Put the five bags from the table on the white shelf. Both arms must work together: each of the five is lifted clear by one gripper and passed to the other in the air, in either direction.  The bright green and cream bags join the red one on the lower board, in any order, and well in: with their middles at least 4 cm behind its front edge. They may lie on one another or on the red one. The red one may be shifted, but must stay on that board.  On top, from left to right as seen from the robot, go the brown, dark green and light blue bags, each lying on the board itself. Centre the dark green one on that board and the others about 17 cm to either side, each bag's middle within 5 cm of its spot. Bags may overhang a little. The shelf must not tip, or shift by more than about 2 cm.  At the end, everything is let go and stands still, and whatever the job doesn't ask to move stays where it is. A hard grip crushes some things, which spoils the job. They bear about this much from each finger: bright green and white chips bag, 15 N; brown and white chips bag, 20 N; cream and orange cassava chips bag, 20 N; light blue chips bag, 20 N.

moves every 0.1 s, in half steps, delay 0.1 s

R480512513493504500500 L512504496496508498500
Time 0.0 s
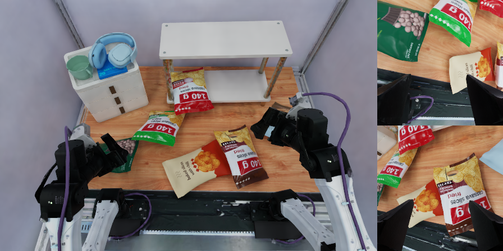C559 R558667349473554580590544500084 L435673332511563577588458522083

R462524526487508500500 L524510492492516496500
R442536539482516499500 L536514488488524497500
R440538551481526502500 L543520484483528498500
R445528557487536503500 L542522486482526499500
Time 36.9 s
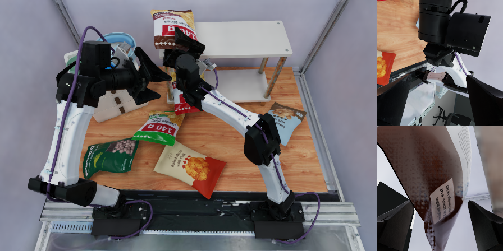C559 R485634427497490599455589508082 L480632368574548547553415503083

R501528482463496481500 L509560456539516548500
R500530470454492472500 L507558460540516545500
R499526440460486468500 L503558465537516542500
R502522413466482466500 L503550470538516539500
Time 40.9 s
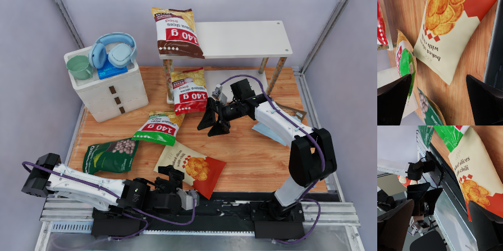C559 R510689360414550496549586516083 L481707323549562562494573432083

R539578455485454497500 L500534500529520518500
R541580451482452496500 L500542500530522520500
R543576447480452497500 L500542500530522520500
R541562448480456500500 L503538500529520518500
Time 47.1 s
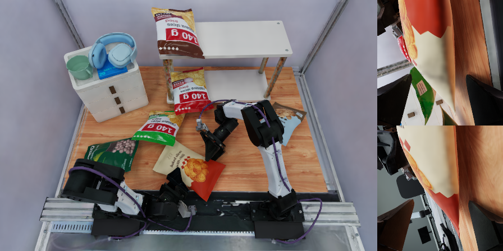C559 R516725344431540439530592526083 L485726331556538573471592475082

R471464482495504504500 L520494497493504490500
R467458480495504504500 L520492497493504490500
R465454481498506504500 L521492494493504488500
R464450482498506504500 L521492494493504488500
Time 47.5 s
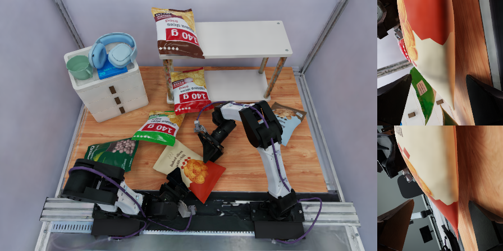C559 R513726342432540438532592525083 L485726331556538574470592475082

R464450482498506507500 L522492496493504488500
R462450484498504507500 L526488498493504488500
R463454481496504508500 L530484500493504488500
R465456481496504508500 L533484500493504488500
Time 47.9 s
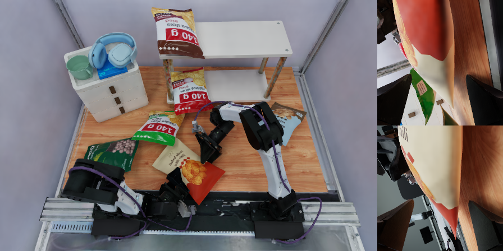C559 R511724341433541439533591525083 L484726331556538574470592475082

R469456483497504510500 L537480502493504488500
R473456488497504510500 L542476503492504486500
R474458489499504511500 L548472504492504486500
R474458489499504511500 L551470501492506486500
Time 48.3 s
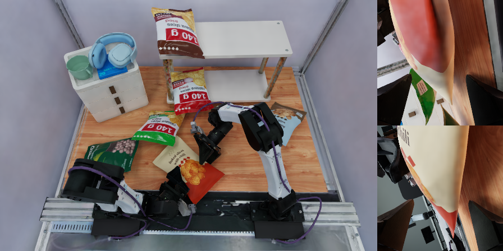C559 R510724340433542439534591525083 L484726332555539574469592475082

R477458490499504511500 L556468500492506483500
R477458490499504511500 L560464499491508482500
R477458490499504511500 L562464498493508480500
R477458490499504511500 L561464494491508479500
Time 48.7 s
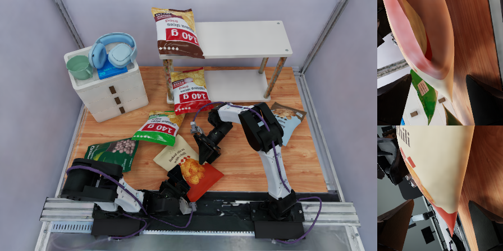C559 R510724340433542439534591525083 L484726334553540575466591475082

R477458490499504511500 L560464492492508476500
R477458490499504511500 L558464491491508474500
R476458491499504511500 L558464491491506474500
R476458491500502513500 L558464491491506474500
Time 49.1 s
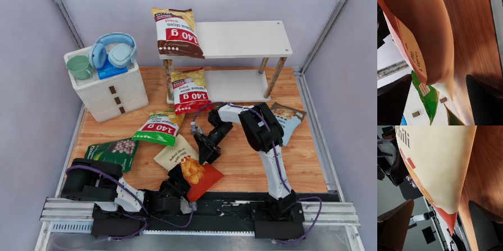C559 R510724340433542439535591524083 L484725334552541575465590476082

R476458491500502513500 L558464491491506474500
R476458491500502513500 L558466491491508474500
R476458491500502513500 L557466492489508473500
R476458491500502513500 L558464491489508473500
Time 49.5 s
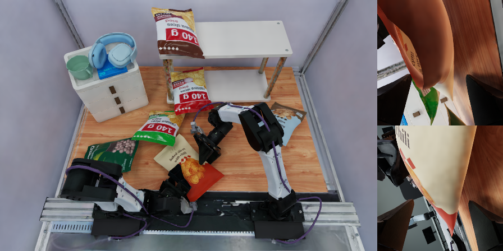C559 R510724340433542439535591524083 L485725334552541575464590476082

R476458491500502513500 L557464492489506473500
R474456495501506514500 L554464494487504470500
R469452499502508516500 L550464497485502464500
R466452501503510518500 L549466498482500461500
R467456503502510516500 L550466497481500459500
R465458504501512517500 L549466498479500456500
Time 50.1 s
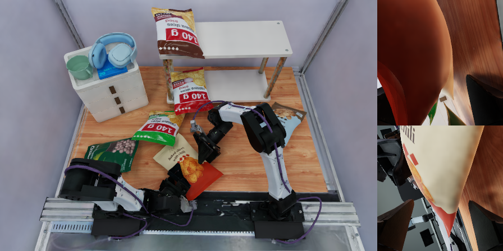C559 R508722340431543441534590526083 L484725335551541575465590474083

R466460506501512517500 L546466500478498454500
R469460509502514516500 L541468501478498454500
R472460509502512516500 L539470498480500457500
R472460506501512514500 L534474499481500462500
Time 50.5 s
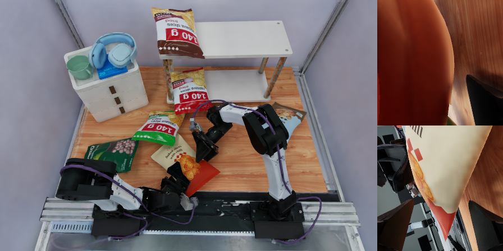C559 R506720342428542445533591527083 L485724336552541575475591468083

R472458506499512516500 L531476501481498462500
R470458507501512517500 L528478504480498460500
R472458506499510516500 L527480502481498462500
R476460495499508516500 L528480501487500467500
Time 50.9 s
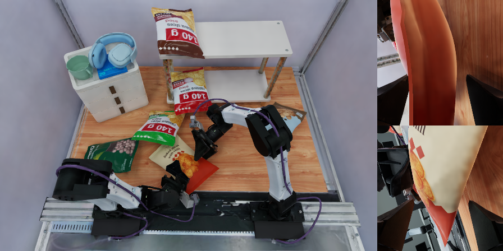C559 R504719344425543450532590529083 L485723337553540575483592464083

R481466485498506514500 L530478500494502472500
R485468477497504512500 L531476501498502474500
R485470474497504512500 L532474503502502476500
R485470471494504512500 L534472504505500476500
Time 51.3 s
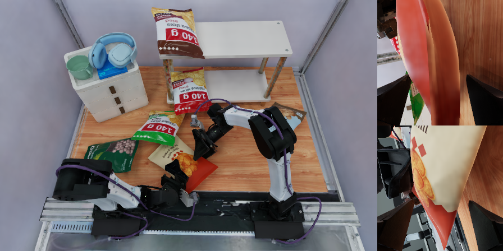C559 R504719344422543454532590530083 L485723338554538575488592462083

R486472468493502510500 L532468506507500477500
R486470465492502509500 L530464507510498477500
R485470461489502509500 L530458510512498476500
R486470455488502507500 L531454511512496473500
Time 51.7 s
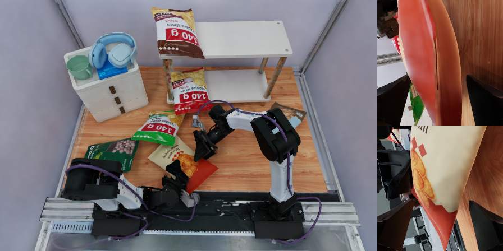C559 R504720343420543458531589533084 L486724338554536576486593466083

R486470455485500507500 L530452513511494471500
R486468455482498506500 L530452513508494471500
R484466457479496506500 L527452512505494471500
R484464457479496506500 L526452511505494471500
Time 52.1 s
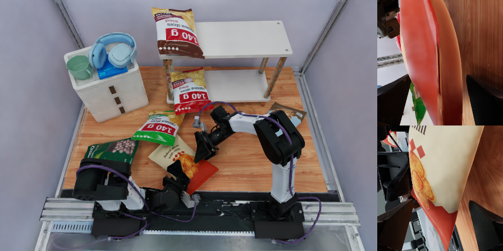C559 R504721343419544462532588535084 L487724338555533577485594469083

R484464457479494506500 L524454512504494472500
R486464455480494507500 L523458510503494475500
R486464455480494507500 L520464510503494478500
R487464457480494507500 L517466509501494479500
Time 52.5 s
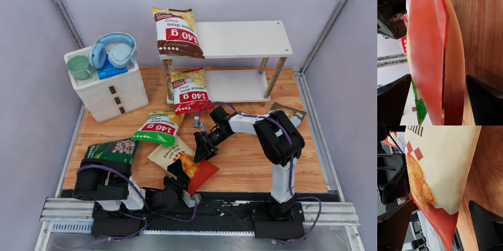C559 R504721343419545462532588535084 L488722338556531577489595470083

R488462459480496507500 L517468509503494480500
R488462459480496507500 L516470511501494482500
R488462459479496506500 L516470511501494482500
R488462459479494506500 L514470509501494482500
